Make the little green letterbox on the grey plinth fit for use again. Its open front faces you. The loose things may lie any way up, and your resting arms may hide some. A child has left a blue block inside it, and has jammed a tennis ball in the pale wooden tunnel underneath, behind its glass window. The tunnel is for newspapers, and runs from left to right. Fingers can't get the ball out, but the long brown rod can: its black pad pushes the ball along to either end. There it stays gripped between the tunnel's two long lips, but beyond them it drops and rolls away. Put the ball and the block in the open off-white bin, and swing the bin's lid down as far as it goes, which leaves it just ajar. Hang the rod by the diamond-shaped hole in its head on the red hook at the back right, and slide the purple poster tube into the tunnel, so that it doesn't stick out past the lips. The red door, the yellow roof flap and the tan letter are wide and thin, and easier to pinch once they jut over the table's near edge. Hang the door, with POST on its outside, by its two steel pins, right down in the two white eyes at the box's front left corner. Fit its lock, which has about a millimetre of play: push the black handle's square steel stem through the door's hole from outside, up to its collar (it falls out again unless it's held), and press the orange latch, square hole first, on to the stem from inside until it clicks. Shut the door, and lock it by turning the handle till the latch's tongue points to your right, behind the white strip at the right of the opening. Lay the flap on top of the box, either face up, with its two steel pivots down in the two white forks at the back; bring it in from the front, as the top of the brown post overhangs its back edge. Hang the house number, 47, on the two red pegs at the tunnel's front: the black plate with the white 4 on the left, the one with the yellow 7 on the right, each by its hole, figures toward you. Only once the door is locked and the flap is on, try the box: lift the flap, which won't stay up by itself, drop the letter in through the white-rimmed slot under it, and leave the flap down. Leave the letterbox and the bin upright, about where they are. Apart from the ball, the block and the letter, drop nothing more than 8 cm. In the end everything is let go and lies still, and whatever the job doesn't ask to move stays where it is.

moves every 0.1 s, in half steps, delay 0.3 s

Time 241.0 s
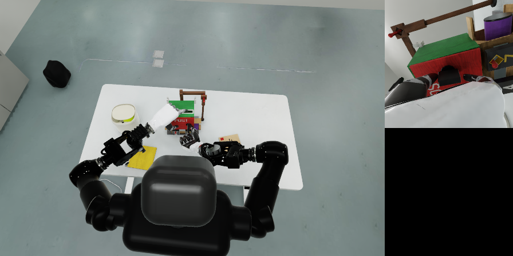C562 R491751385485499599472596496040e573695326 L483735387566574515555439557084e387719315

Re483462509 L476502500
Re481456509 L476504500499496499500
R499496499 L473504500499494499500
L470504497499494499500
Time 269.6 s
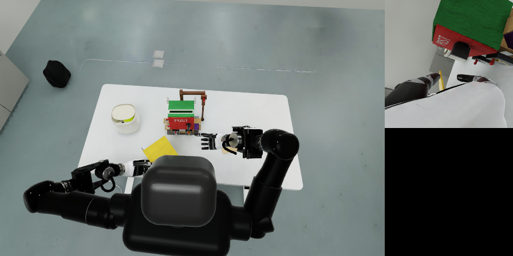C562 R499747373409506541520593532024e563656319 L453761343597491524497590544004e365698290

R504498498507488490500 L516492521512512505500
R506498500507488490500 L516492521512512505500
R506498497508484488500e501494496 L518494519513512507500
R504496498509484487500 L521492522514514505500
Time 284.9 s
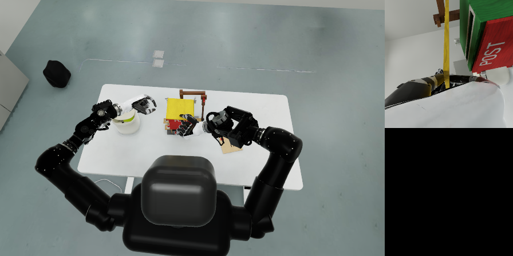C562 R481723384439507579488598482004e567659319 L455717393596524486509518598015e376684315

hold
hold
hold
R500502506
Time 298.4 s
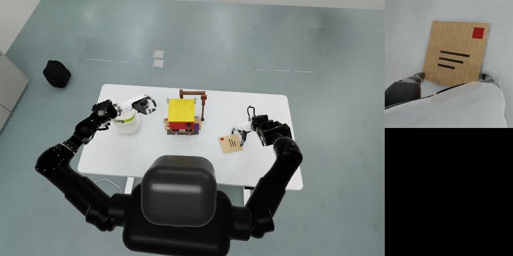C562 R557782381469585458463530588084e580684321 L455717393596524486509518598016e376684315

R504500484
R504498487
R504498487
R504500487
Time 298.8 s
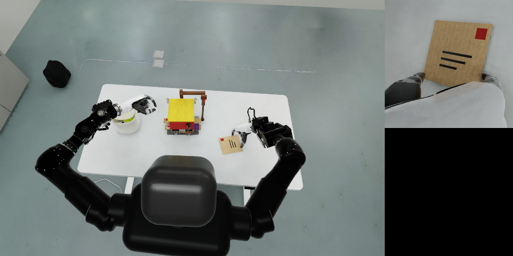C562 R557782379469585458463530588084e582683320 L455717393596524486509518598016e376684315

R502500489
R502498489
R502498486
R502500489
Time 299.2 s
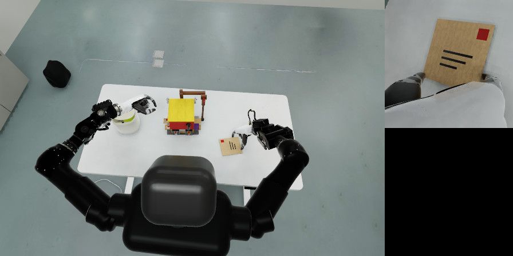C562 R557782376469585458463530588084e583681319 L455717393596524486509518598016e376684315

R504500490
R504498487
R504498487
R504500487
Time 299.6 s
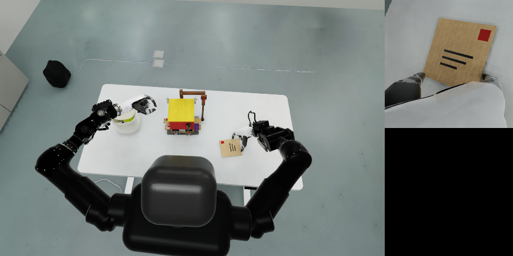C562 R557782374469585458463530588084e585680317 L455717393596524486509518598016e376684315

R504500487
R502498489
R502498489
R504498487e515500487
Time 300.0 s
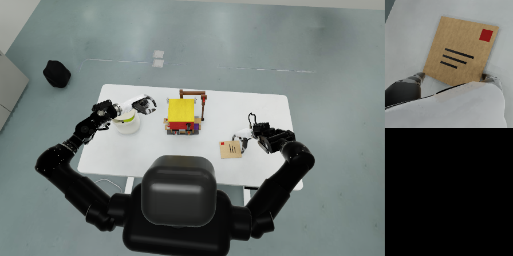C562 R557782371469585458463530588084e586679316 L455717393596524486509518598016e376684315

R502500489e515502487
R501500487
R502500486
R502498489
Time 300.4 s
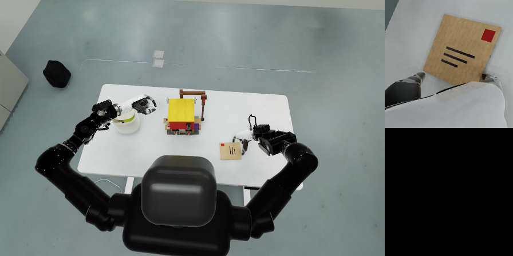C562 R557782369470585458463530588084e588678314 L455717393596524486509518598016e376684315

R502498489
R502498489
R502500489
R502500489
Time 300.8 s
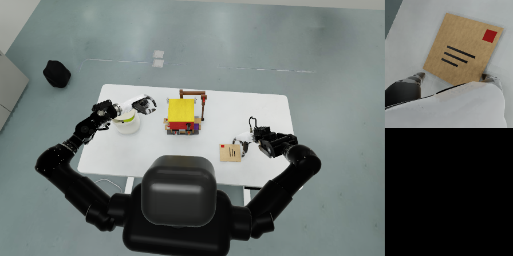C562 R557782366469585458463530588084e590678312 L455717393596524486509518598016e376684315

R504498487
R502498489
R502498489
R502500489
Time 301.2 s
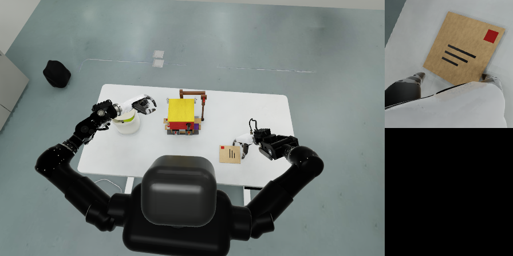C562 R557782363469585458463530588084e591677311 L455717393596524486509518598016e376684315

R502500489
R503498494
hold
hold
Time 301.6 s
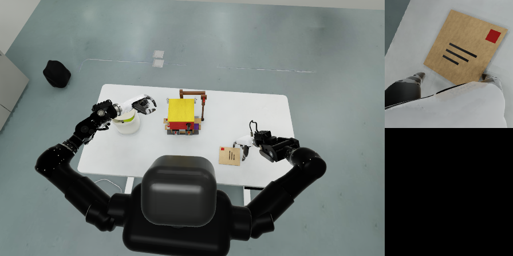C562 R557782361469585458463530588084e592677309 L455717393596524486509518598016e376684315

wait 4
R500500500
R499502499
R497502494
R495500487
R495500487
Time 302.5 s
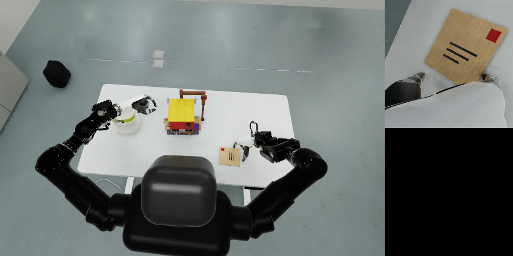C562 R557782360469585458463530588084e592676309 L455717393596524486509518598016e376684315

R494500489
R495500487
R497500489
R497498489
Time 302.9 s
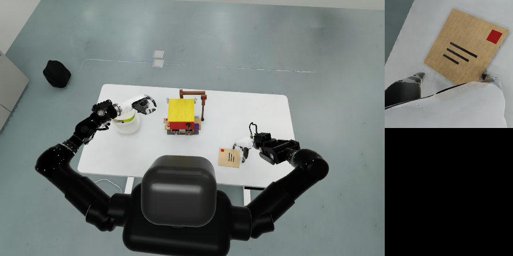C562 R556782358469585458463530588084e593676308 L455717393596524486509518598016e376684315

R495498487
R494500489
R494500489
R495500487
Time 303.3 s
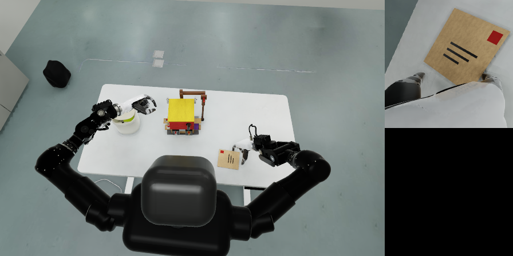C562 R555782356469585458463530588084e594675307 L455717393596524486509518598016e376684315

R495500490
R495500490
R495500487
R495500487
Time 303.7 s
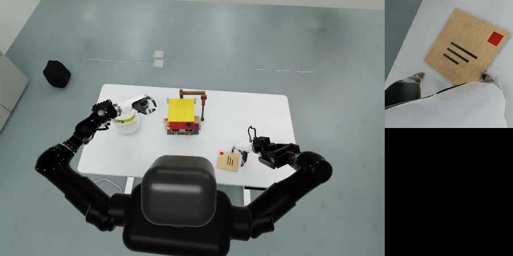C562 R554782353469585458463530588084e594675306 L455717393596524486509518598016e376684315

R495500487
R495500487
R494500489
R494498489
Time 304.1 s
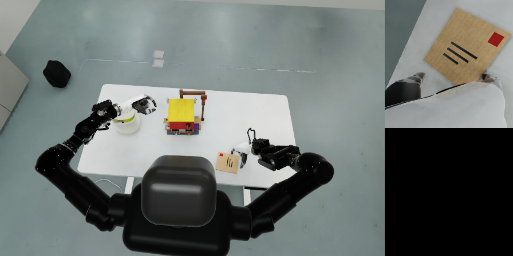C562 R553782351469585458463530588084e595675305 L455717393596524486509518598016e376684315

R495498487
R495500490
R495500490
R495500487
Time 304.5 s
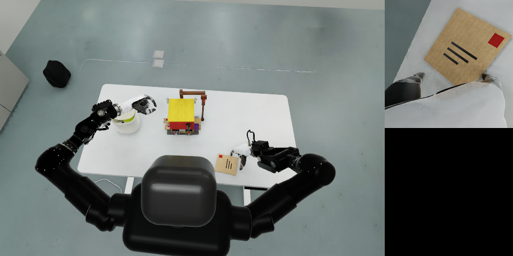C562 R552782348469585458463530588084e595674303 L455717393596524486509518598016e376684315

R495500487
R495500487
R495500487
R494500489
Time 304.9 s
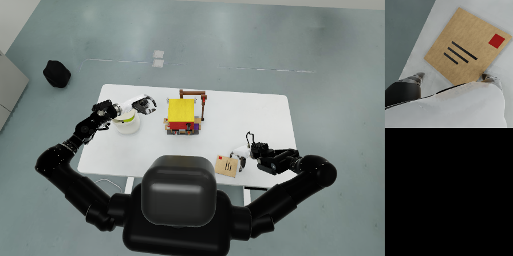C562 R551782346469585458463530588084e596674302 L455717393596524486509518598016e376684315

R494500489
R495500487
R497500489
R497500494
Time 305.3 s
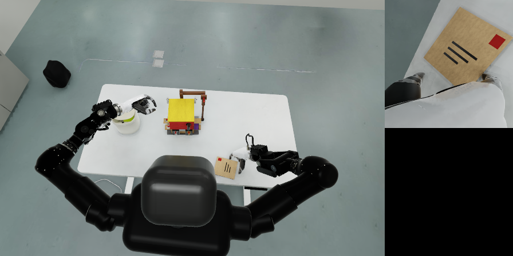C562 R550782344469585458463530588084e597674301 L455717393596524486509518598016e376684315

hold
hold
hold
hold
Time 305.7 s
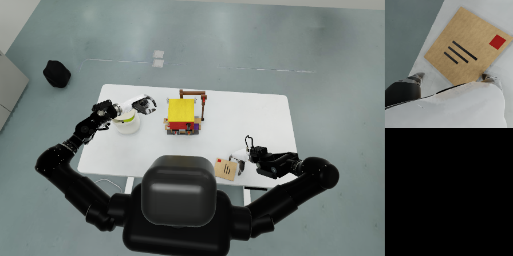C562 R550782342469585458463530588084e597674301 L455717393596524486509518598016e376684315

R499500499
R495500493
R494500489
R495500487
R495500487
R494500489
R495500490
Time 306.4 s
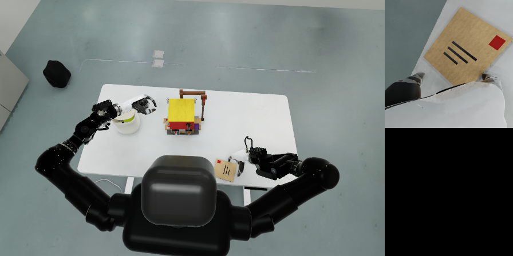C562 R549782340469585458463530588084e597674300 L455717393596524486509518598016e376684315

R495500490
R495500487
R495500487
R495500487
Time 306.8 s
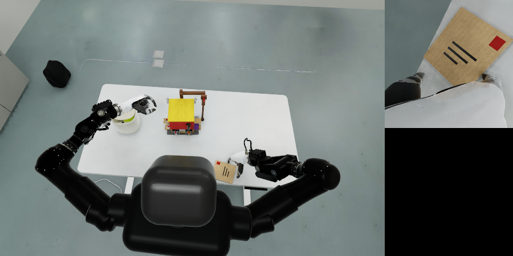C562 R547782338469585458463530588084e598674300 L455717393596524486509518598016e376684315

R494500489
R494500489
R495500487
R495500487
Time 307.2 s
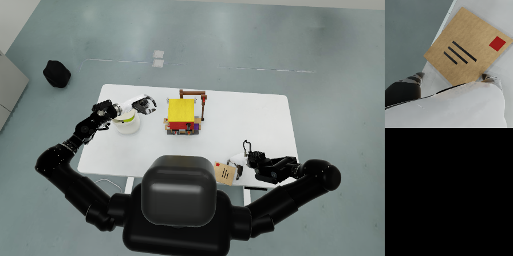C562 R546782336469585458463530588084e598674299 L455717393596524486509518598016e376684315

R495500487
R495500487
R494500486
R494502489
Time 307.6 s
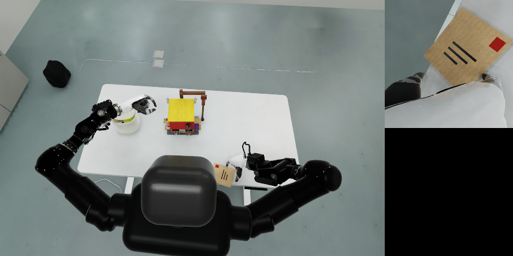C562 R545782334469585458463530588084e598674299 L455717393596524486509518598016e376684315

R495502487
R495502485
R495500487
R495500487
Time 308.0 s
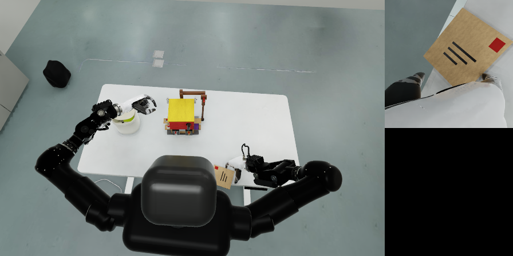C562 R544782331469585458463530588084e599674298 L455717393596524486509518598016e376684315

R494500486
R495502487
R498502493
hold
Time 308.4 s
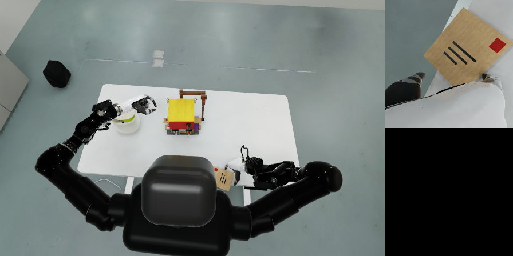C562 R543782329469585458463530588084e599674298 L455717393596524486509518598016e376684315

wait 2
R501478501497502503500
R503454506497504506500
R500464506493512513500
R498488496488520519500
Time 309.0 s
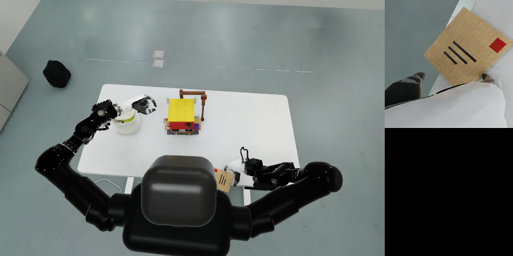C562 R543781328469585457463531588084e599674297 L455717393596524486509518598016e376684315

R501500487484524521460
R501500482481524523460
R502498480481524523461
R503498479483524522478
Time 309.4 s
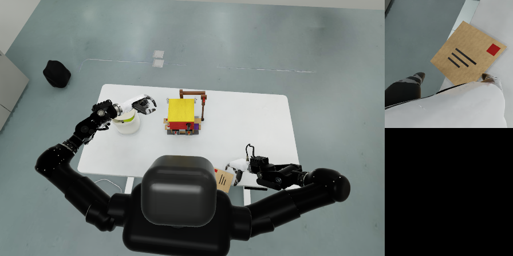C562 R542776327456578455469534589074e601672290 L455717393596524486509518598016e376684315

R505496474483526522493
R506492470481526521500
R506490467480526519500
R506488467481528518500
